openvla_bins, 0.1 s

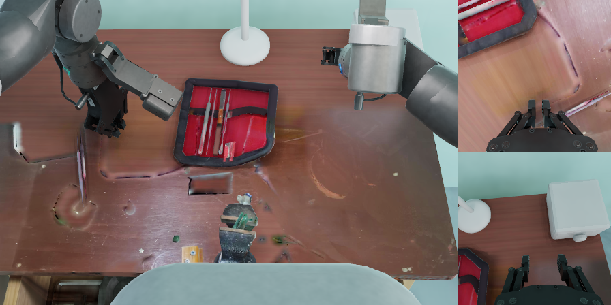R 182 -146 944, 8 -17 98, 100 7 -7, 39. L -178 -39 986, 11 52 85, -43 79 -43, 10. Camera 857, -3 -53 -84

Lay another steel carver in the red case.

128 128 128 128 128 128 142 120 127 130 134 136 153 33
